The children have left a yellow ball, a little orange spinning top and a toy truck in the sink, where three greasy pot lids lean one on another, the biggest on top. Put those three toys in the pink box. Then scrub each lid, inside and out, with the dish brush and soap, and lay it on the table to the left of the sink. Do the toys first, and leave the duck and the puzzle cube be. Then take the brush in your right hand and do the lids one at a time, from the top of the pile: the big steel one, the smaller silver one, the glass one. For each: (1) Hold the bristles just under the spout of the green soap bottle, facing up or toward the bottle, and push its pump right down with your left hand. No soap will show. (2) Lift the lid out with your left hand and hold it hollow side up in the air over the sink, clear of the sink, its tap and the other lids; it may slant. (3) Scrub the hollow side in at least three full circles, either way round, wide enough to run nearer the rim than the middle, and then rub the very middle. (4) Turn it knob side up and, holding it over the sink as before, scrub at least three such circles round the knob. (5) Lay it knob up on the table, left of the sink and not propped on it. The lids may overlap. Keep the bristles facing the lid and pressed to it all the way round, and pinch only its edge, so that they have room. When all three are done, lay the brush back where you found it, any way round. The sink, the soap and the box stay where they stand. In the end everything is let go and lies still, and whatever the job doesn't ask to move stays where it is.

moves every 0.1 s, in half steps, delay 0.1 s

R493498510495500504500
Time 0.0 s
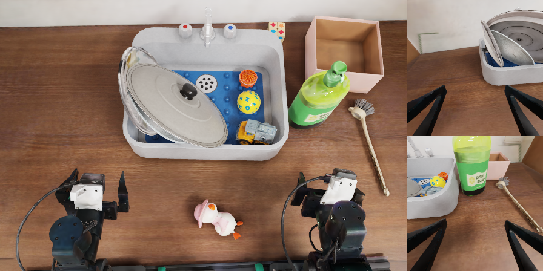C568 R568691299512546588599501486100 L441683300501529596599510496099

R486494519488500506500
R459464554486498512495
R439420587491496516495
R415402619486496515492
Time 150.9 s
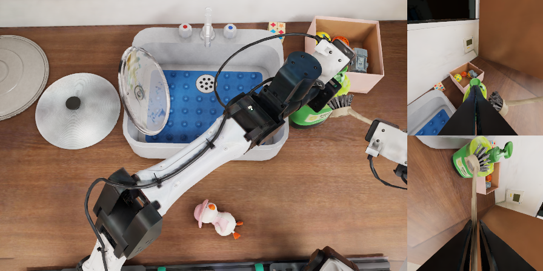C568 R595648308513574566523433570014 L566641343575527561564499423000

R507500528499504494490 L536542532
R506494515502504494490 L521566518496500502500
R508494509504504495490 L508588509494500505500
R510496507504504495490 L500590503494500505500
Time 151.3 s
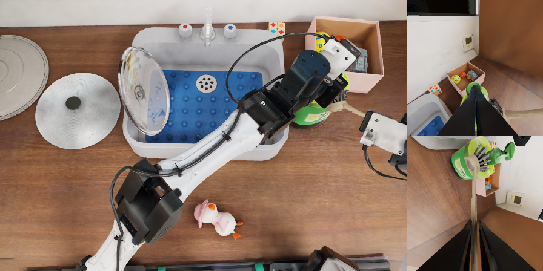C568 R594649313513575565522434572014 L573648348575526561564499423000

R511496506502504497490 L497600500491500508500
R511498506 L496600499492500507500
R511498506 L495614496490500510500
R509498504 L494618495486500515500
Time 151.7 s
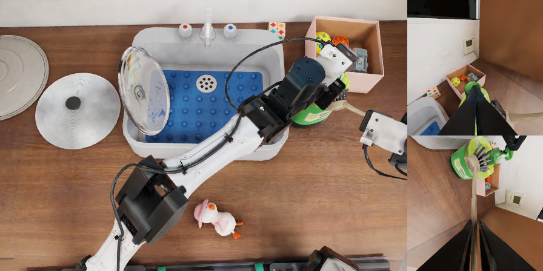C568 R594649313513575565522434571014 L573650349575521562564499423000

R507500500 L494620495484502518500
R507502500 L495614494484502518500
R504502501 L495614494483502520500
R503504500 L494614495483502520500
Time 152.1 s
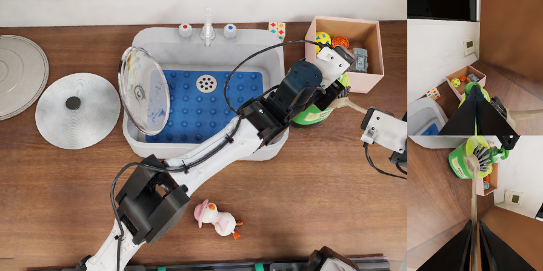C568 R594648314514573566523432570014 L573651350575518563564499423000

R502502497 L494612495483502520500
R502502497 L495584494485502516500
R502502497 L494554495488502513500
R502502497 L490506493491500508500
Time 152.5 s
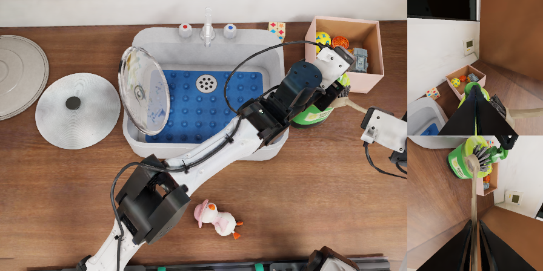C568 R594649314514573566523432570014 L573652349576518563564499423000

L487460490494500505500
R504500495500500497490 L473432489493498502514
R504498495 L459414491493494500506
R504486478505498496490 L416432499486482499500
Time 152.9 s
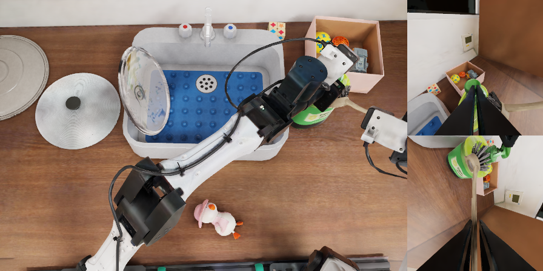C568 R595649314514574566523432570014 L572651347574528561563499423006

R503476462508498499490 L378436506481470496500
R486464449506516522490 L337436497477460490507
R460456447503528545490 L314442494476454489507
R420440467504548581490 L311454488476454489509
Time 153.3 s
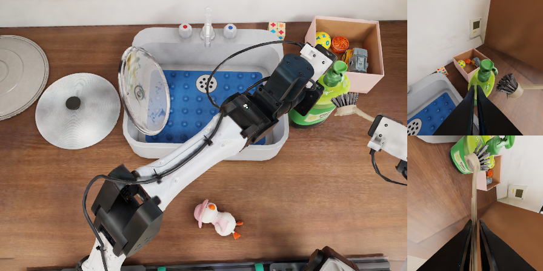C568 R596647307517576563530436570014 L556653345564543563572494431007

R393434482502564607490 L319464484476456489506
R380434500502574624490 L323476482477458490509
R377432507501582631490 L325482483480456490506
R382426514499586630490 L326484481482456491508
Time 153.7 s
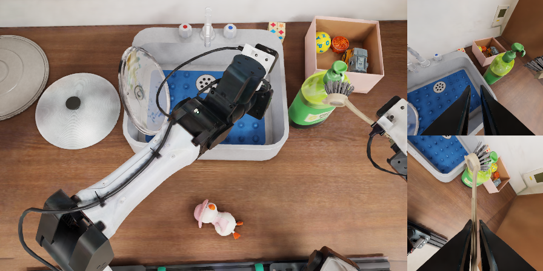C568 R583637302499583556574463556014 L528654342549555567585486450018

R382422516497586630490 L328486478483456490506
R389420521492586630490 L331488478483456490508
R394420520485584632490 L334494475484458491506
R399416521480584633490 L339498471484460491508
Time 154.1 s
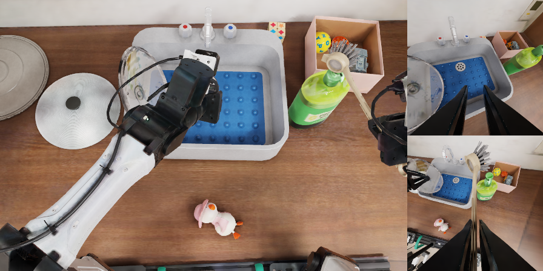C568 R570627306482578560597507521014 L504657339535565568593482469027

R402414521476582635490 L343502466484460491506
R406410522471580634490 L345504466484460491508
R410408520467578633490 L345508466486460492506
R416408519463574632490 L359506468488464493507
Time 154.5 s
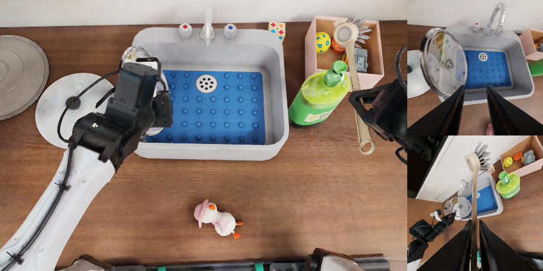C568 R556613312465564569571566475014 L473661334516575565598482497039

R423410519460574633490 L371506468491468496500
R434416518464562621490 L411498475496478495500
R447424517468554609490 L438494479500486497500
R466448509483532570490 L478486493505494496500
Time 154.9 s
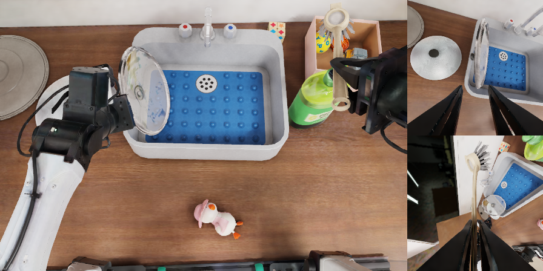C568 R544598317455548575511587452014 L453664331505580560597482516044

R480470500496512532490 L500482503506500495500
R490486493502502511490 L505480504508500496500
R492492491 L503480502508500496500
R493494490 L500480503508500496500
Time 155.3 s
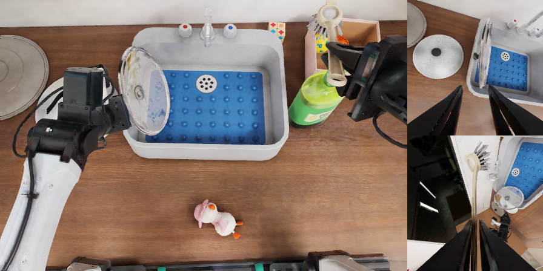C568 R541593319454542578489585448014 L451664330504580559597482518044

R494496488 L500480503508500496500
R492496487 L500480503508498496500
R494496488 L500480503508498496500
R494498488 L500482503508498496500
R494500491 L500482503508500496500
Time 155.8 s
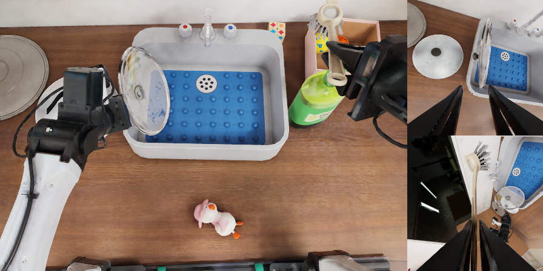C568 R541593319454541579488585449014 L451664331505580560597481517044

R495502494 L500484500505500496500
R494502498 L501488498
R496502499 L498494499
R497502500 L497496500
